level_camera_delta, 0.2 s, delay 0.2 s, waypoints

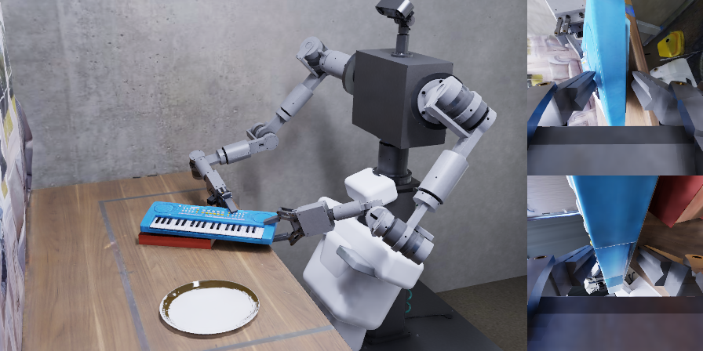R -99 821 1837, 43 35 -83, 0 92 39, 58. L 24 827 1754, -88 38 28, 38 92 -4, 51. Camera 878, 0 34 94, 100 0 0

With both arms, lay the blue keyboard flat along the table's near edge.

R505470498501500500489 L505468499500500500489
